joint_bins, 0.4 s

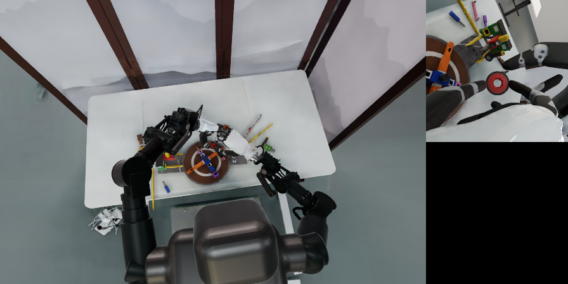R joints 33 -15 40 72 -103 -25 28, 418 -1 218, 7 90 -44, 44 36 82, 27, tips -30 130 184, -36 173 192, -34 130 137, -57 133 135, -75 133 133. L joints -108 8 26 -52 39 -42 -8, 423 5 224, -62 -19 -76, 60 -74 -30, 41, tips 49 124 183, 55 179 191, 48 129 136, 70 130 131, 89 132 128. Camera 40 19 1244, 36 -2 -93, -8 -100 -2

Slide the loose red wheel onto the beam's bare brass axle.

128 128 128 128 128 128 128 0 128 128 128 128 128 128 128 128 128 128 128 128 128 128 128 128 129 128 122 127 133 133 92 128 128 128 128 126 128 128 128 128 128 128 128 128 128 128
